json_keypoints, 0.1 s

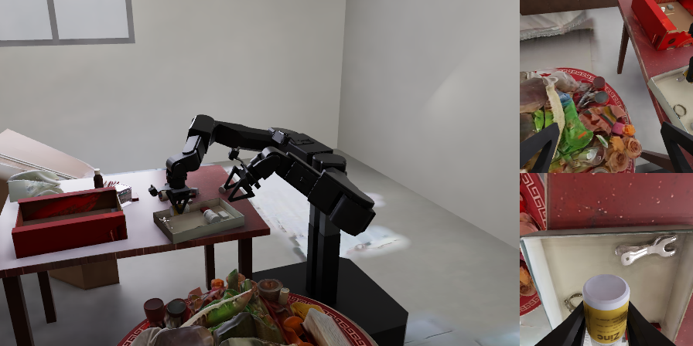R 626 13 99, 1 -1 -100, 14 -99 2, 35. L 511 291 256, 78 -14 -61, -17 -98 0, 99. Base. Camera 899 1558 803, -34 -88 -34, -93 36 0
{"right": {"points": [624.3, 15.1, 218.9, 621.7, 40.9, 98.5, 629.5, -14.0, 99.3]}, "left": {"points": [418.0, 306.8, 329.9, 501.1, 231.8, 256.3, 521.8, 349.2, 256.5]}, "base": [0.0, 0.0, 0.000]}

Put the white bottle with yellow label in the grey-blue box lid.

{"right": {"points": [628.6, 40.3, 208.5, 627.9, 48.9, 88.4, 631.1, 29.1, 88.6]}, "left": {"points": [417.9, 306.8, 329.7, 501.0, 231.8, 256.1, 521.8, 349.2, 256.5]}}
